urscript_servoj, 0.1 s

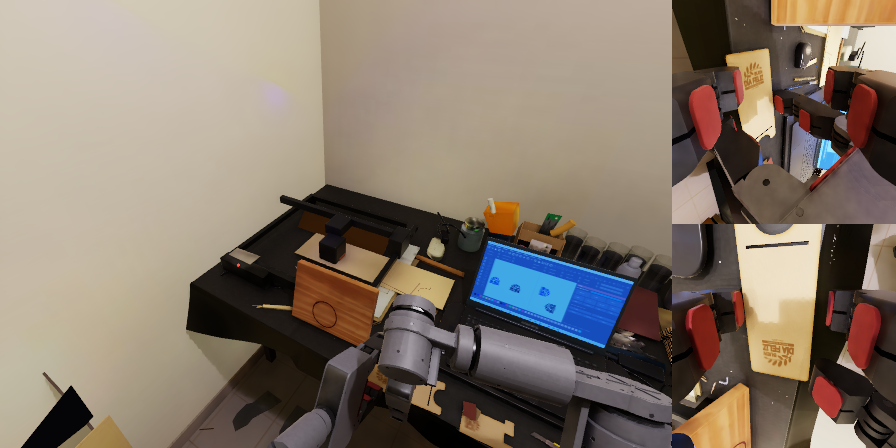R joints 149 -101 12 64 38 -94 5, 573 -172 -1, 26 -13 -96, -87 40 -29, 106. L joints -80 -111 158 -88 48 57 -131, 585 -101 79, 69 -44 -57, 48 -30 82, 106. Torso joints 582. Base. Camera 130 1 802, 83 0 -56, 0 -100 -1
servoj([2.6045, -1.7637, 0.2072, 1.1178, 0.6681, -1.6372, 0.0842]) # right
rq_move(0) # right
servoj([-1.4042, -1.9294, 2.7582, -1.5421, 0.8362, 0.9977, -2.2851]) # left
rq_move(0) # left
set_torso([0.582])
set_base([0.000, 0.000, 0.0000])

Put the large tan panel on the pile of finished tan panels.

servoj([2.5980, -1.7693, 0.2021, 1.1248, 0.6634, -1.6423, 0.0870]) # right
servoj([-1.4052, -1.9285, 2.7593, -1.5421, 0.8357, 0.9984, -2.2853]) # left
set_base([0.000, 0.000, -0.0007])
